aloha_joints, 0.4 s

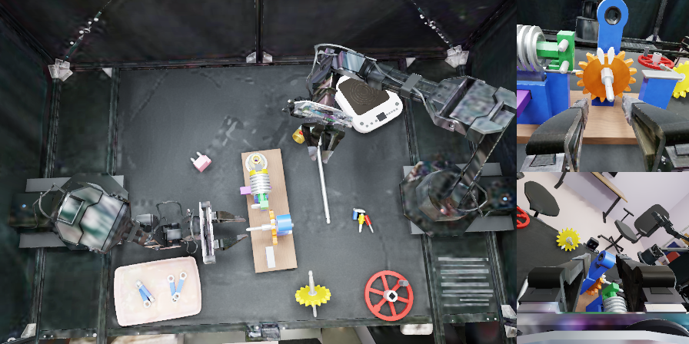R joints -42 18 9 64 111 19, 68 -118 241, -96 18 -19, 3 79 61, 28. L joints -23 29 58 -28 -88 -4, -68 64 84, 8 -100 0, -99 -8 12, 31. Camera -158 24 1053, 23 -1 -97, -4 -100 0
[-0.405, 0.507, 1.010, -0.482, -1.529, -0.068, 0.57, -0.732, 0.320, 0.159, 1.116, 1.935, 0.323, 0.51]

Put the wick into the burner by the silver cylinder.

[-0.424, 0.494, 1.035, -0.491, -1.537, -0.082, 0.59, -0.732, 0.320, 0.159, 1.116, 1.935, 0.323, 0.52]
